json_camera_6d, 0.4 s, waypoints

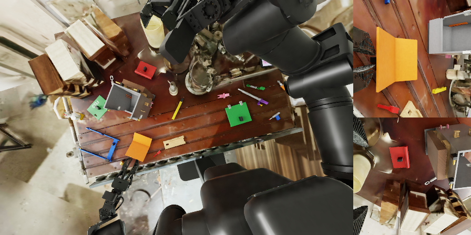R -69 -261 394, -58 -16 80, -70 -41 -59, 95. L -243 237 673, 30 -78 54, 94 35 -1, 18. Camera 700, -1 0 -100
{"right": {"position": [-0.069, -0.261, 0.394], "rotation": [-0.428, 0.895, -0.125, -0.695, -0.415, -0.587], "gripper": 0.095}, "left": {"position": [-0.243, 0.237, 0.673], "rotation": [0.187, -0.511, -0.839, 0.935, 0.354, -0.007], "gripper": 0.018}}

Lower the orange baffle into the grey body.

{"right": {"position": [-0.069, -0.261, 0.394], "rotation": [-0.428, 0.895, -0.124, -0.696, -0.414, -0.587], "gripper": 0.095}, "left": {"position": [-0.235, 0.218, 0.684], "rotation": [0.188, -0.507, -0.841, 0.933, 0.359, -0.008], "gripper": 0.016}}
